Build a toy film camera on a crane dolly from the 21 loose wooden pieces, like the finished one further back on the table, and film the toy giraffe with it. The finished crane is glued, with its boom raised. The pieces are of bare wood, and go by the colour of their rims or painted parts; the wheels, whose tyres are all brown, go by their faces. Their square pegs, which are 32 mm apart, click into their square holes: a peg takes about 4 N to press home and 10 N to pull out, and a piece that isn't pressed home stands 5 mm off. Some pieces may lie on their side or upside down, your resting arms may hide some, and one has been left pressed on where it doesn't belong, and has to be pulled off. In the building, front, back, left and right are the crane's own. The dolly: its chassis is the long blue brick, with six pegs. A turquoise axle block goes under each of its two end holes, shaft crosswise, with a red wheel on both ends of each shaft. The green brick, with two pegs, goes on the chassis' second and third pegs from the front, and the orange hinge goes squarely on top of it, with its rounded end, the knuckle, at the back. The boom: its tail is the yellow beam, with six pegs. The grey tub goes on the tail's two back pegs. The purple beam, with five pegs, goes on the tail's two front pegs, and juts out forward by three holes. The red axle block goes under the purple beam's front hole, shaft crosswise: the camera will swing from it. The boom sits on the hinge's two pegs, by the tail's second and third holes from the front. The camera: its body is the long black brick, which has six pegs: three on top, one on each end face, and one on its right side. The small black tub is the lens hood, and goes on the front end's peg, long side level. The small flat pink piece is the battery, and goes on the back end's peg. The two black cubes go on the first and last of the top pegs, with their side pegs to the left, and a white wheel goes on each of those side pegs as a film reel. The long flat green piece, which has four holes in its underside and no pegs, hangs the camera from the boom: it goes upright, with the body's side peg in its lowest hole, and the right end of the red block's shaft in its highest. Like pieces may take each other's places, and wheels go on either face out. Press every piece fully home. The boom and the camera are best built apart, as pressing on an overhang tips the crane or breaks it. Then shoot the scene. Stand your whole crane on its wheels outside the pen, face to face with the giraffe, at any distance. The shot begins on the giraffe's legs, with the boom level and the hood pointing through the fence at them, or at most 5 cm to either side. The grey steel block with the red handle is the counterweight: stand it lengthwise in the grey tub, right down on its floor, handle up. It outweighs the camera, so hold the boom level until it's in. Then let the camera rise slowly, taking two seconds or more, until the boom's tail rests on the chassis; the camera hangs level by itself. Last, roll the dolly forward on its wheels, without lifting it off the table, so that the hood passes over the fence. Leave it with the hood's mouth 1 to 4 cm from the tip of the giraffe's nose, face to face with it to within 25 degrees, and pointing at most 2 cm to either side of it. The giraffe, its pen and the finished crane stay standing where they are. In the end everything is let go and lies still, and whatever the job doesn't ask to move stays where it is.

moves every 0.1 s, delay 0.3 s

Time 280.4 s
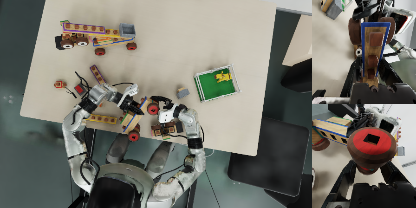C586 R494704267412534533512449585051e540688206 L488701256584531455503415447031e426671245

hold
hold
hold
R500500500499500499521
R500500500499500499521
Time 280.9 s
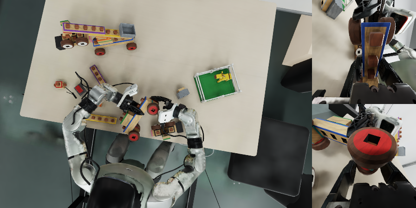C586 R494704267412535532511449585051e540688206 L488701256584531455503415447031e426672245

R500500500499500500518
hold
hold
hold
hold
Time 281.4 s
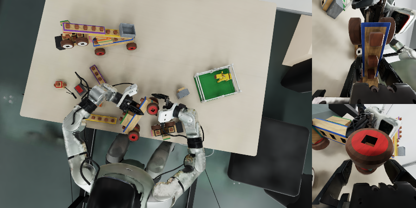C586 R494704267412536532511449585071e540688206 L487702256584531456504415448031e426671245

R509497496 L500499501507501502490
R517493493 L499499502515501506490
R529491490503502500500 L498500502521502508490
R534490490507503500500 L499499501523503509490
R535494491510505499500 L499500501522503508490
R531496494512506499500 L499499501521503507490
R524499496510505499500 L500500501516502505490
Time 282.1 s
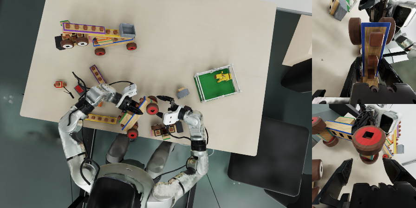C586 R502703264413537534511448585071e542687203 L486702257580547462511427433031e423669244

R514498500507503499500 L500499502517503505490
R507499501503502499500 L500499504520503506490
R504500501 L498498505524504506490
R503501501 L498499504524504506490
R503501500 L499499505524505506490
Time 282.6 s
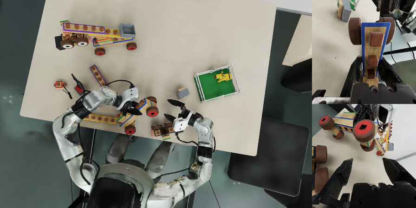C586 R510702262415532542515438577071e544687198 L485703258573563474515448416031e420665243

R502501500 L499498505525505506490
R502501500 L499498506525506505490
L498498506525506504490
L499497506525507504490
L499497506525507504490
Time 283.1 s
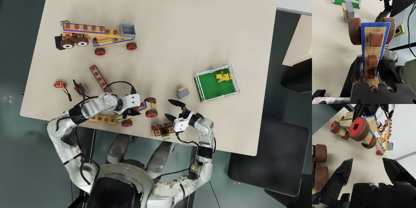C586 R511702262416533543515438577071e545687198 L483703259565576491512479403031e418662241

L500497507525507504490e496502498
L499498507525507503490e496503498
L499497508525508503490
L498496508526509503490
L499497508525510502490
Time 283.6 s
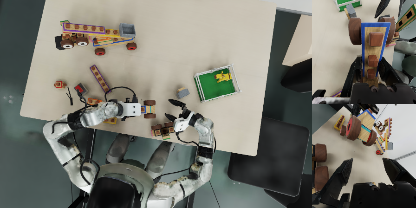C586 R511702262416533543515438577071e545687198 L482703259559580509501511401031e415660240

L499497507525510502490
L500496507525511502490
L499497506524511502490
L499497507524511502490
L500497506524512502490
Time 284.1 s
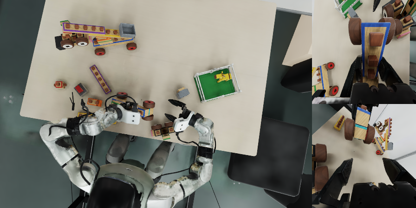C586 R511702262416533543515438577071e545687198 L480703260557578526485541410031e413660238

L500499505523513502490
L500499505523514501490
L501499504522515501490
L502498503522516501490
L502498502521517502490
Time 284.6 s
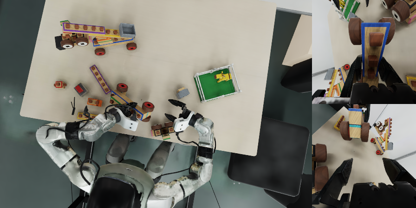C586 R511702262416533543515438577071e545687198 L479703262560571538469564430031e409660236

L501499502520517502490
L502500501514512501490
L502500501508506500490
L502498501504502499490
L502497501503501498490
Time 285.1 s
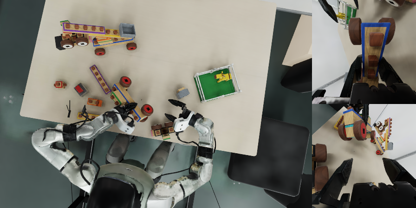C586 R511702262416533543515438577071e545687198 L478703262566563541453577457031e406660233

L502497501503501498490
L502498502503501498490
L502498501
hold
hold
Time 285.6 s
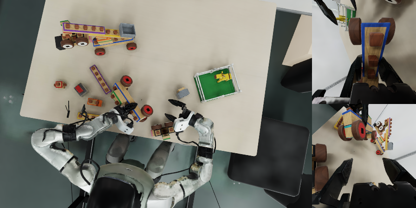C586 R511702262416533543515438577071e545687198 L479703263567561542453579460031e406661232

hold
hold
L499501500505506502490
L499502501511511503490
L498503500515516504490
L498504500515517504490
